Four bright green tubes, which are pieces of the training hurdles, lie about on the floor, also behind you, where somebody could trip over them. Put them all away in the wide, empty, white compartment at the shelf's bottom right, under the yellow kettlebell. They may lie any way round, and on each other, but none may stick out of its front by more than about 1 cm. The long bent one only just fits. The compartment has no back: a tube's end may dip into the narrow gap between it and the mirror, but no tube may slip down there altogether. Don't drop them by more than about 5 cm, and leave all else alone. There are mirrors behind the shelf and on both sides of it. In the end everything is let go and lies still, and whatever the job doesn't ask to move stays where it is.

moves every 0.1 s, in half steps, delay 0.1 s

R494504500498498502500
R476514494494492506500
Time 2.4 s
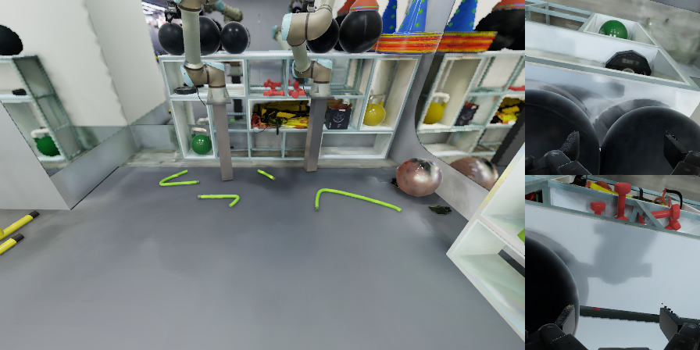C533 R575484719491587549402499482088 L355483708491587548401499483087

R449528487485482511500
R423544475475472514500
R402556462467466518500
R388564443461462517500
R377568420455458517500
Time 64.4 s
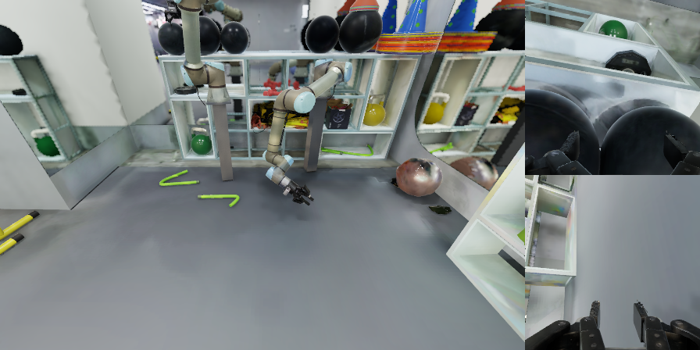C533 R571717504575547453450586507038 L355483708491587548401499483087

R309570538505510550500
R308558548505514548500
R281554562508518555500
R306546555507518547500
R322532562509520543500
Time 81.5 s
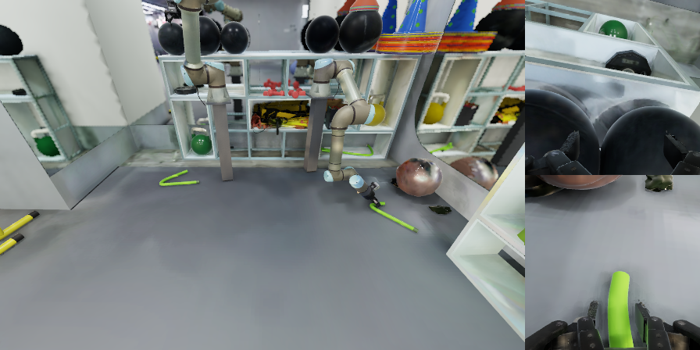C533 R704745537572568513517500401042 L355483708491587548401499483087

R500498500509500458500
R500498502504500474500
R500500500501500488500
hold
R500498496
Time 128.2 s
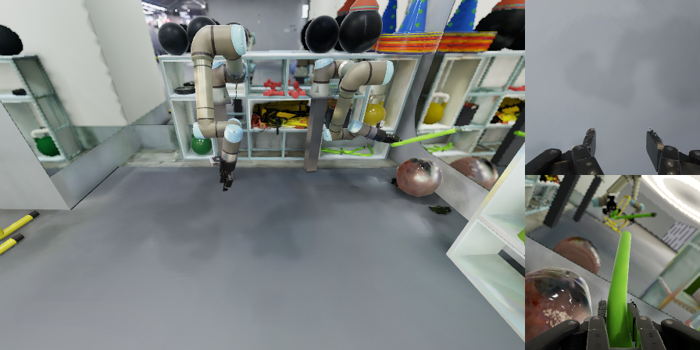C533 R720639557595530488506447416024 L451659469474596507461482590056

R591674738514450527490
R557620672509464519490
R538636709509458523490
R512662771510444529490
R508642745508450525490
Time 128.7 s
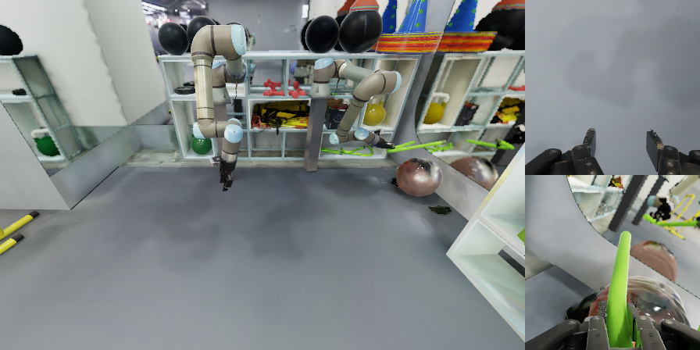C533 R734666594589543515535456417024 L451659469474596507461482590056

R465638758508444525490
R416650799508434527490
R420632769508440525490
R378614749509440523490
R327610757508430525490
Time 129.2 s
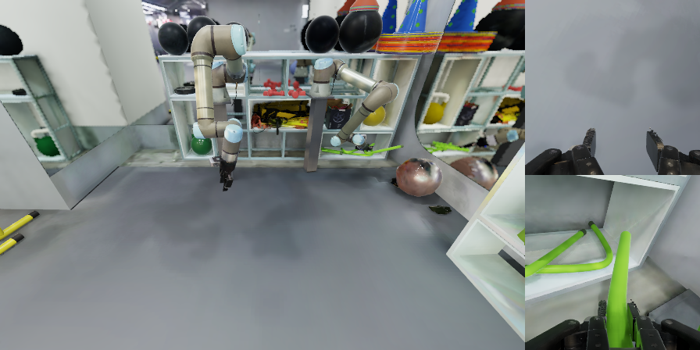C533 R723703665556558559581476447024 L451659469474596507461482590056

R343596726509438521490
R328572681507444518490
R303562665509444519490
R324552645509450515490
R349534598509460513490
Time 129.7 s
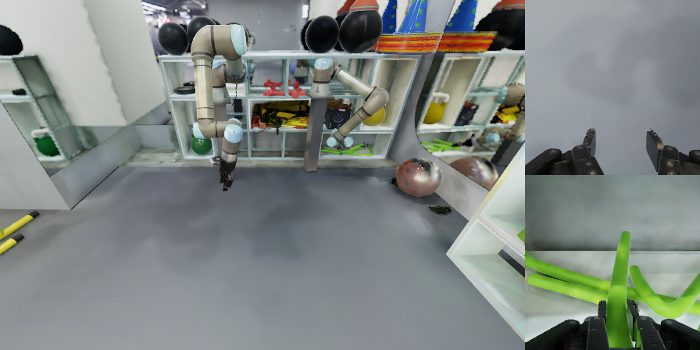C533 R686722710514559579599492488024 L451659469474596507461482590056

R369524574507466511490
R365524571505466510490
R440510528502486504490
R486502507
hold
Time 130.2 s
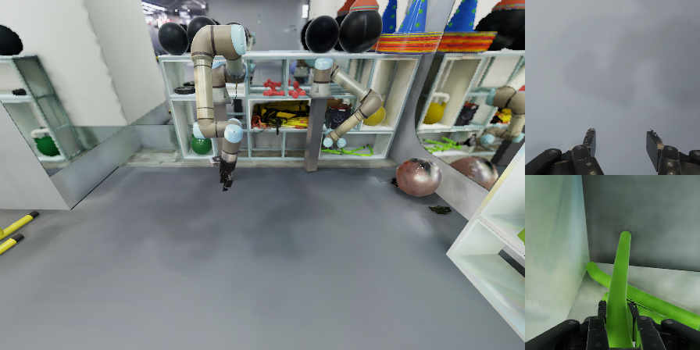C533 R658727727489555583599500513024 L451659469474596507461482590056

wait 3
R500504502
R500508504
R500512506
R498510506
R498510506
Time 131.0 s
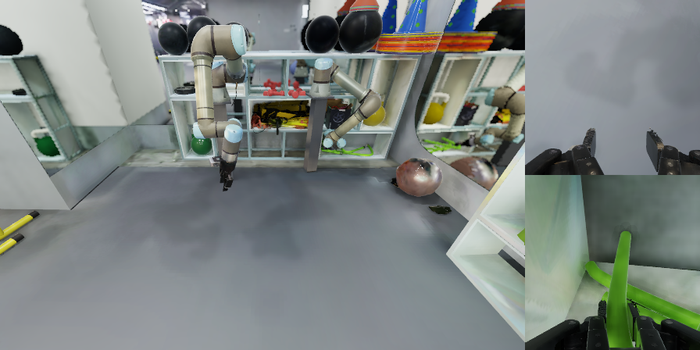C533 R658728727489555583599500513024 L451659469474596507461482590056

R498508506
R498508506
R498508504
R500508504
R500506504
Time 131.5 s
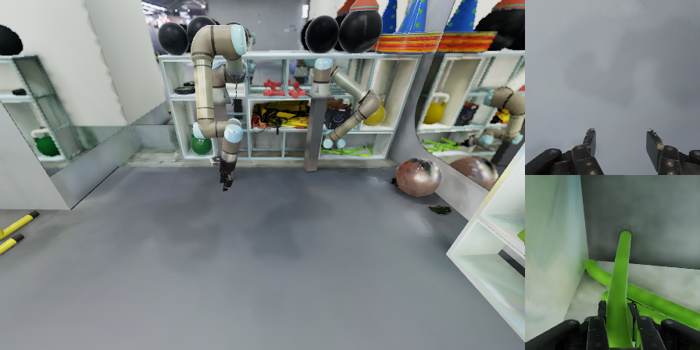C533 R658730728489555583599500513024 L451659469474596507461482590056

R498504504
R498506502
R498506504
R498506504
R498506504
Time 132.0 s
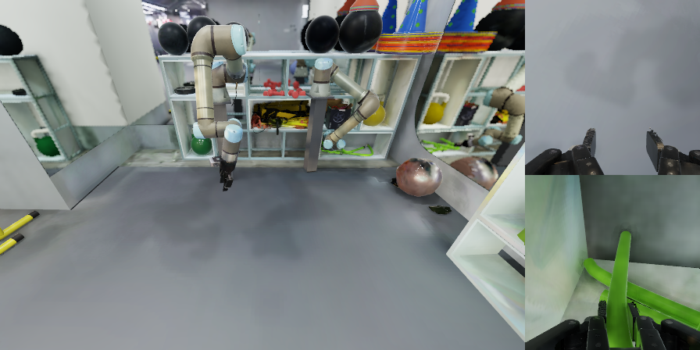C533 R658731729489555583599500513024 L451659469474596507461482590056

R498506504
R498506504
R498506504
R498506502
R498504502
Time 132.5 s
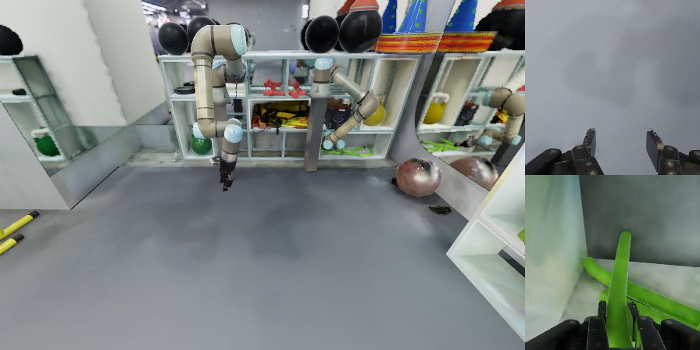C533 R658732730489555583599500513024 L451659469474596507461482590056

hold
hold
hold
R498500502500500500522
R498500502500500500522
R500500500500500500522
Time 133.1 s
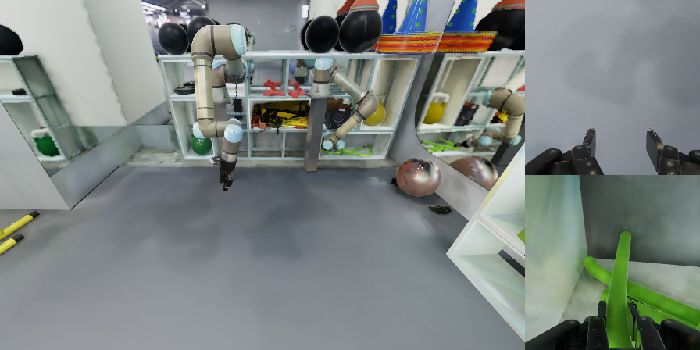C533 R658733730489555583599500513028 L451659469474596507461482590056

R500500500500500500515
hold
hold
hold
hold
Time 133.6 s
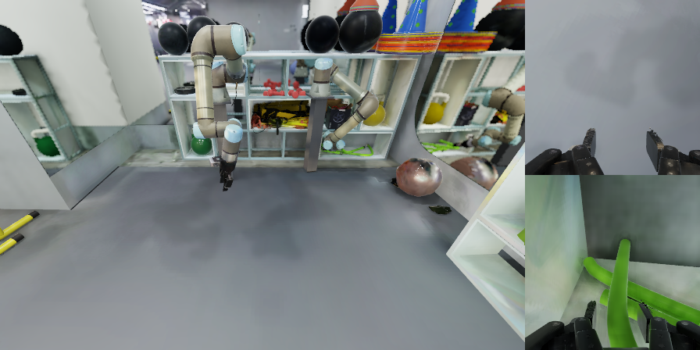C533 R658733730489555583599500513046 L451659469474596507461482590056

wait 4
R500490494
R501478488
R501470484
R503470484
R503472484
R503472482
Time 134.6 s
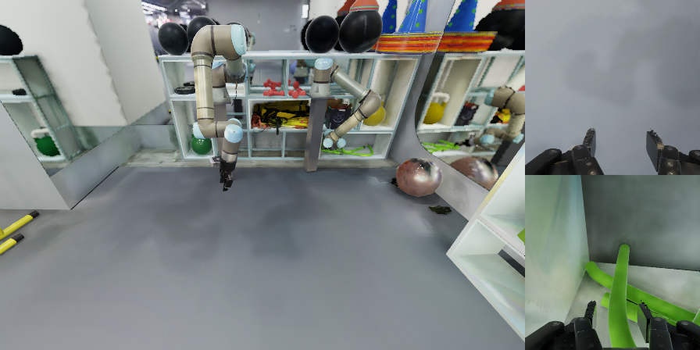C533 R658728727489555583599500513046 L451659469474596507461482590056

R503472482
R503476486
R502486494
R500494498
hold
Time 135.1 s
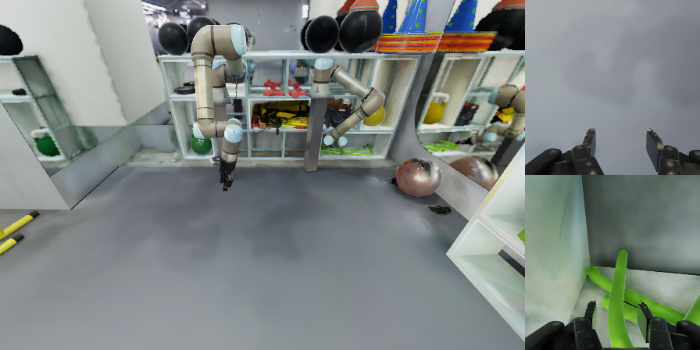C533 R659723725489555583599500513046 L451659469474596507461482590056

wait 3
R570492467499508486500
R718464380495528458500
R704466387496526462500
R744440330491532451500
R686442348491524459500
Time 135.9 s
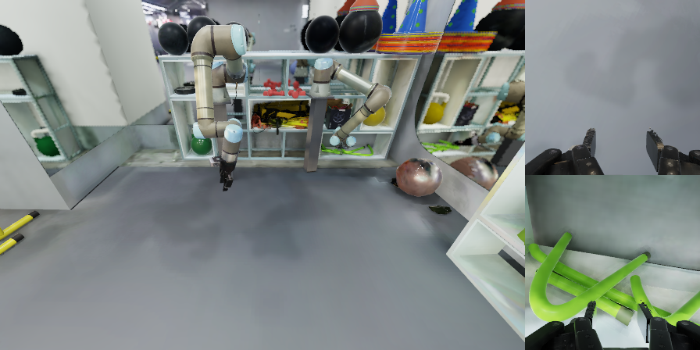C533 R688717708511557582598481500046 L451659469474596507461482590056

R655448368490522465500
R538484464497506490500
hold
R498502504
R498502504
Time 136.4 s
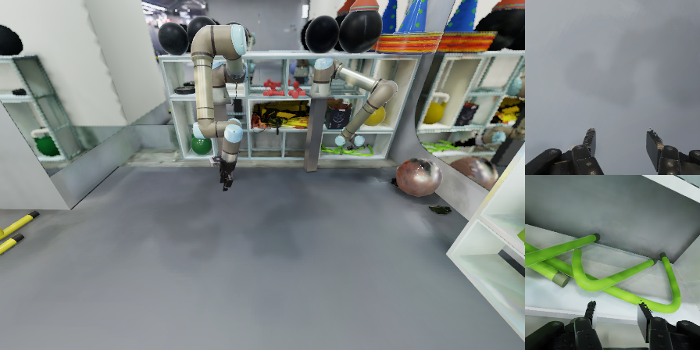C533 R710710690529557577593464491046 L451659469474596507461482590056

R498502502
hold
hold
hold
hold
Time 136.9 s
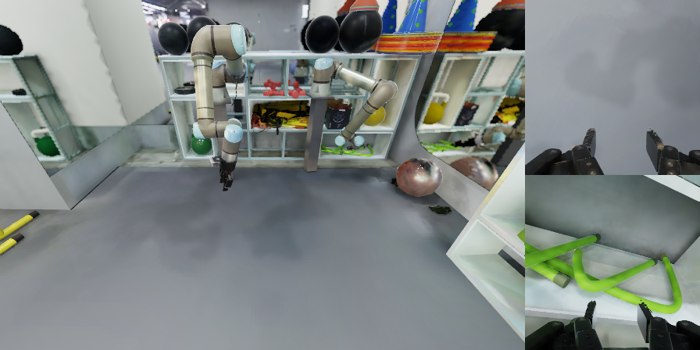C533 R710711690529557577593464491046 L451659469474596507461482590056

hold
hold
hold
hold
hold
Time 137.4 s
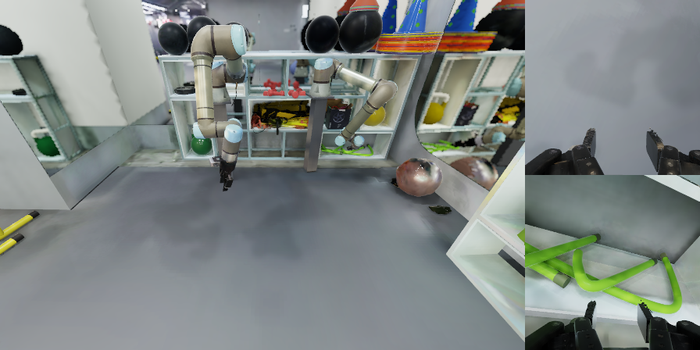C533 R710711690529557577593464491046 L451659469474596507461482590056

hold
hold
hold
hold
hold
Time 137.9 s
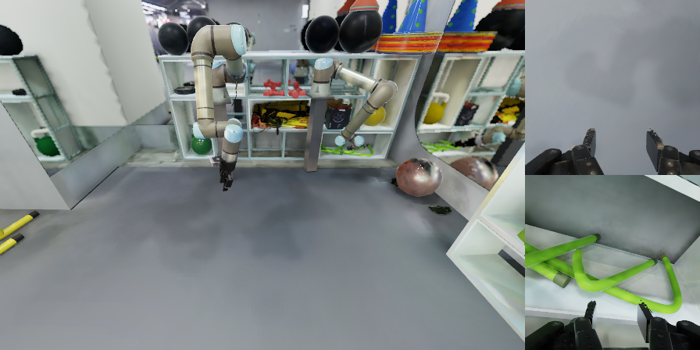C533 R710711690529557577593464491046 L451659469474596507461482590056

done
